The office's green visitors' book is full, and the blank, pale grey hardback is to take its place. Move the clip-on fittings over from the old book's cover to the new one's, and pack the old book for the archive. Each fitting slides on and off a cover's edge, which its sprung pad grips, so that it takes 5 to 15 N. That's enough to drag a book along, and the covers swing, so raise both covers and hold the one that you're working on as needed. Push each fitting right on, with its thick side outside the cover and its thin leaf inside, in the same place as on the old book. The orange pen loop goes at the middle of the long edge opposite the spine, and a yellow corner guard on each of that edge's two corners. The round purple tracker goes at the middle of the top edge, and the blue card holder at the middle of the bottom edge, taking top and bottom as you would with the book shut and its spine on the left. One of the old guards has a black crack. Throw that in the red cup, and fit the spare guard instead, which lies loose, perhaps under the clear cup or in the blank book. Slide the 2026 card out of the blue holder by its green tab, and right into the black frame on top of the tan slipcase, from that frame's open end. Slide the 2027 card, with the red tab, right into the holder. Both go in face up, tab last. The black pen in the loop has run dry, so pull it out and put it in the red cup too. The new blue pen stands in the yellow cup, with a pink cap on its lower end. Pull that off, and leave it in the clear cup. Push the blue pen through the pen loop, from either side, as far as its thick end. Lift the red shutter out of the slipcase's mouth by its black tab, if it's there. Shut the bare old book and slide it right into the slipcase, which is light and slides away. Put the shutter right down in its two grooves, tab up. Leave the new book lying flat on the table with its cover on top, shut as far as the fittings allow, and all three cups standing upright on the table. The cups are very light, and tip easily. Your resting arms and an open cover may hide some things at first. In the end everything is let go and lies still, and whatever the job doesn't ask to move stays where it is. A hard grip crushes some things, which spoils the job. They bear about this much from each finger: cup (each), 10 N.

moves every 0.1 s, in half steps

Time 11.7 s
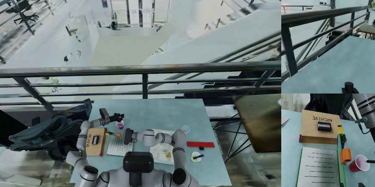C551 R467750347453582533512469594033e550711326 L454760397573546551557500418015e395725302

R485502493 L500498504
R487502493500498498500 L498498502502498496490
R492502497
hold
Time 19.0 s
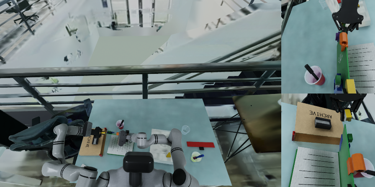C551 R459762352455581538511463592003e546711326 L418756356559577524498531405013e375709287

L508504550488466495490
L518514549488466495490
L520514549488468495490
R497498490494498502497 L524516546488468497490
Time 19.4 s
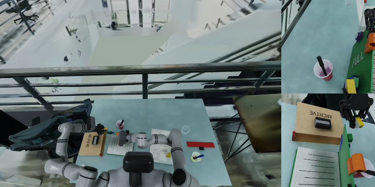C551 R459762352455581537511463592003e546710326 L421759365555578530524520405013e377710290

R495498482490498503497 L524516546488468497490
R494496472484500503497 L527518544488468495490
R494494468482500501497 L525518542488470495490
R494496478488500501497 L518510529494482498490
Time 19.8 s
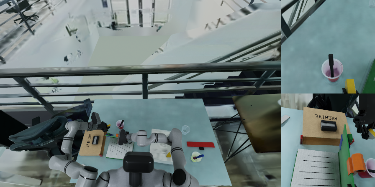C551 R458761348453583530511472595003e546710326 L425763372551579533544509411013e379712294

R497498484492500501497 L516506523496486500490
R497498484492500501497 L516508523494484498490
R495498482492498501497 L516508523496484498490
R495498484494498502497 L512508521498486498490
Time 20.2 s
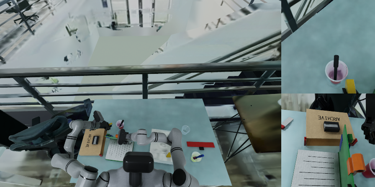C551 R457761345453584526512477597003e545709326 L428765376548580536555504417013e381713296

R497500488 L509504513498494500490
R497500490494500500497 L509502513498494500490
R497498490494500500497 L507504516498490498490
R497498488494498500497 L507506516498490498490
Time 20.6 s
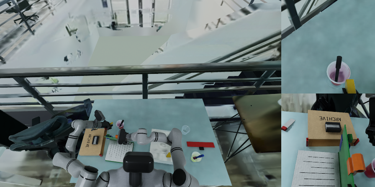C551 R457760344453585524512479597003e545709326 L430766377547581536560502420013e382714297

R497498486 L509504515498492498490
R497500488496500500497 L509502513498494500490
R497500492 L505500510
R498500494 L501498508
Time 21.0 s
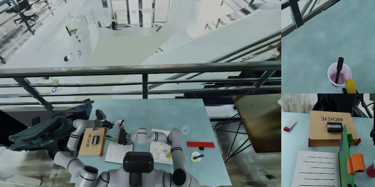C551 R457760343453585522512481597003e545709326 L431767379545581536563499422013e383714299

R498500494 L500498506e506508502
R498500494 L500498506e506508502
R498500494 L500498506
R498500496 L498498504
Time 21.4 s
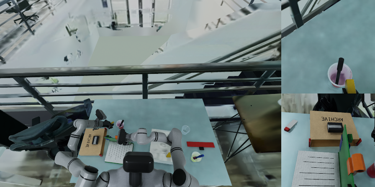C551 R457760343452585522512482598003e545709326 L431767379545581536563500422013e384715299

hold
hold
hold
hold
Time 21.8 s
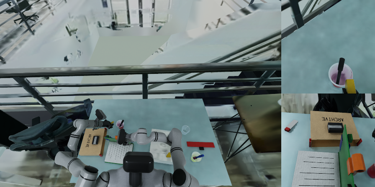C551 R457760342452585522512482598003e545709326 L431767379545581537563500422013e384715300

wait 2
L513514511
L528530522
L538542529
L540544531
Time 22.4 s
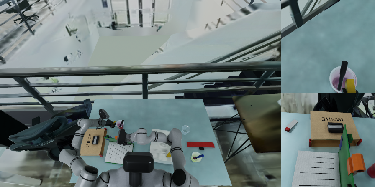C551 R457760342452585522512482598003e545709326 L435773384545581537563500423013e388717303

L536546527
L534548522
L525546516
L523544512
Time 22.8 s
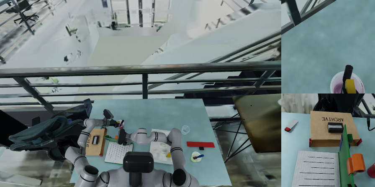C551 R457760342452585522512482598003e545709326 L441781388545581537563500423013e393720306

L513526507500500500514
L506508502500500500513
L502498502502500500511
hold
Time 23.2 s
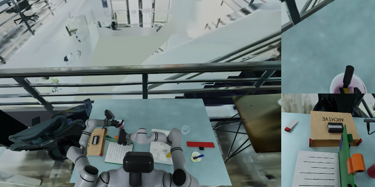C551 R457760342452585522512482598003e545709326 L442784389545581537563500422025e395722307

hold
hold
hold
L491476493
L485452485
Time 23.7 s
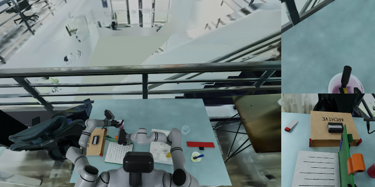C551 R457760342452585522512482598003e545709326 L442781388546581537563500422025e394721306

L466438480502506502500
L454440471504514502500
L445456466504520502500
L443470464504524502500
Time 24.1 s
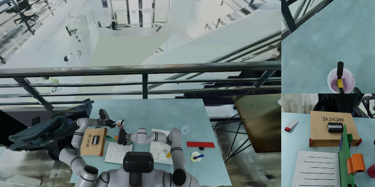C551 R457760342452585522512482598003e545709326 L434771382549580534553503415025e387716303

L443478464504526502500
L443476464506526502500
L445478464506526500500
L443478464506526500500
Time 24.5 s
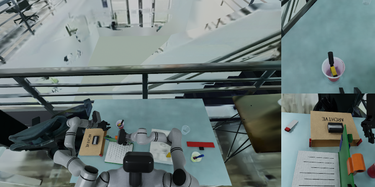C551 R457760342452585522512482598003e545709326 L423767374555579526534508406025e383711301

L445476464504526502500
L447474464504526502500
L457476459508530501500
L462482453508532501500
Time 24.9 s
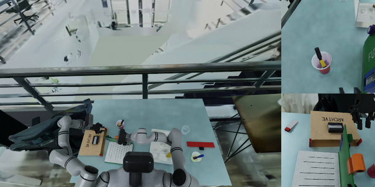C551 R457760342452585522512482598003e545709326 L415764367558579519515512402025e380706301

L482498443506530500507
L499508440506528500507
L518522445504524500509
L527528454504518500506
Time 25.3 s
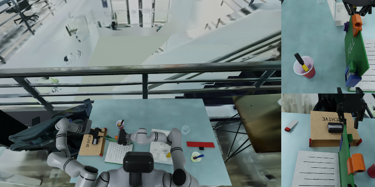C551 R457760342452585522512482598003e545709326 L414766354561579509493517402034e378707297

L520520470502512500500
L517522485
L522524494500504500500
L522526494
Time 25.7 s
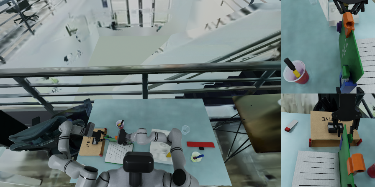C551 R457760342452585522512482598003e545709326 L419771351561579507489517402036e379711295

L514518497
L510516497e510518497
L510514499e510518499
L512512499
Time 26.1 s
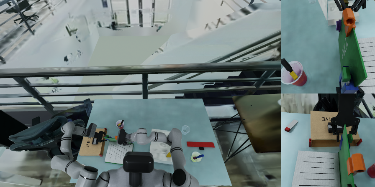C551 R457760342452585522512482598003e545709326 L421774351561579507489517402036e381714294

L510510501
L510510501
L510512501
L506508500
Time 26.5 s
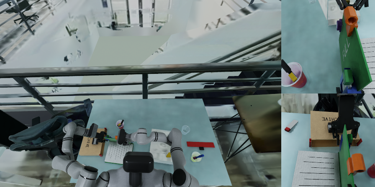C551 R457760342452585522512482598003e545709326 L422776351561579507489517402036e381715294

L502504500502502500463
L500500500502502500463
L500500500500500500476
L500500500500500500479
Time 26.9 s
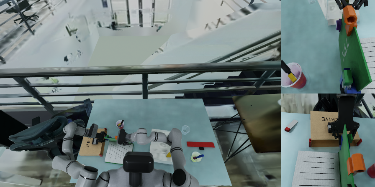C551 R457760342452585522512482598003e545709326 L423776351561579507488518402022e381716294

L500500500500500500479
L500500500500500500479
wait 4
L488500501
L476500502
L456500505
L446498508
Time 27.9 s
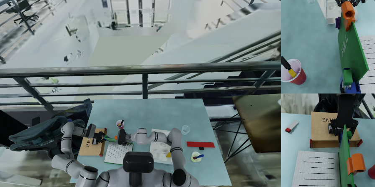C551 R457760342452585521511482598003e545709326 L417777351562578507488518402022e381714296

R504500502 L449494518
L460490525
R502500502500500500521 L491484539
R500500502500500500521 L518480549
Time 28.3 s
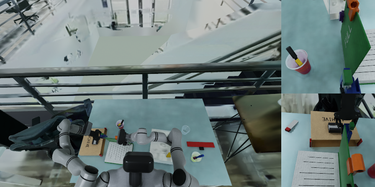C551 R457760342452585521511482598013e545709326 L412775357561579507489517402022e383708303

R500500500500500500517 L540478553
L550484548
R514476493500500500505 L563488535498502500490
R529452488500500500505 L568492525
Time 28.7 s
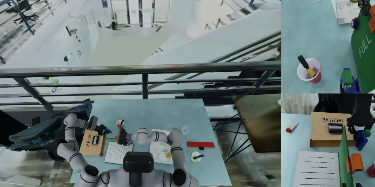C551 R459757341452585521512482598025e546708327 L422772365561579506489516402022e388707310

R548454496498500498505 L572494519498502500490
R560466503494500496500 L571496515496502500490
R571480513492502497500 L573496513
R571490515492502497500 L575496510498502500490
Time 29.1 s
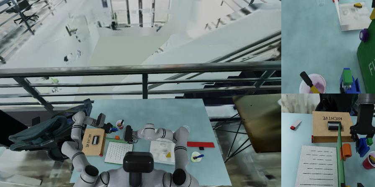C551 R468750342453586518511485598028e553704328 L434771368561579504489514402022e391709313

R573496517492502495500 L573500505496502500490
R571494517490502495500 L572500503
R573494517490502495500 L574500500496504500490
R573494517490502497500 L576502498e537516517
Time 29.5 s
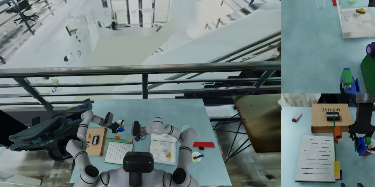C551 R482749345455589513510491599028e563703326 L448772368560580501489510401022e396712315

R573496515490502497500 L576502496496502500490
R573496515490504495500 L576502494496502500490
R571496515490502495500 L574504492496502500490
R571496515490502497500 L573504490496502500490
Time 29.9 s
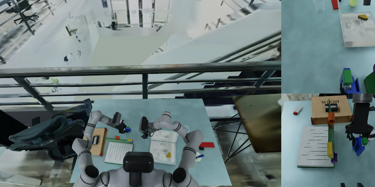C551 R498747348458591506510498599028e572700324 L464773367560580498488506401022e404715318

R571498515490502497500 L554504494
R571498515490502495500 L536500497
R571498515490502495500 L544502495496502500490
R571498515490502497500 L564504491
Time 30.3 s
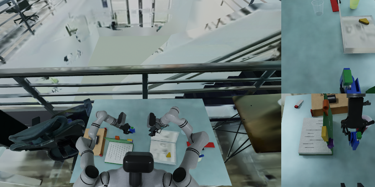C551 R510747351460592501510503599028e577698321 L472774366560580496488504401022e408716319

R571500515490504497500 L575504488496502500490
R571502513490502497500 L573506486496502500490
R569502513490502497500 L575504484
R569502513490502497500 L573504482496502500490
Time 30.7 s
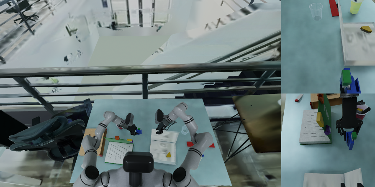C551 R526747354463593494511511599028e581695320 L488775363559580493488501401022e416718322

R569502513492502495500 L565504479
R569502513492502495500 L557504480
R543502509494502496500 L531502486
R537502507494502496500 L521500490
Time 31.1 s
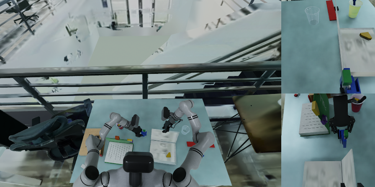C551 R537748357465593490512515598028e582691320 L497776360559580492487500401022e421719322

R537502507e500474502 L518500493
R541502509494502496500e502472502 L519500491
R525498508 L514500493
R518498505 L512500495
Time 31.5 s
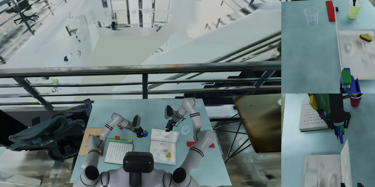C551 R544748358466593487513518598028e582687320 L499776358559580492487500401022e422720322

R520500502498500500500 L510500495
R520500502496500498500 L508500497
R516500503 L508500497
R514500503 L508500497
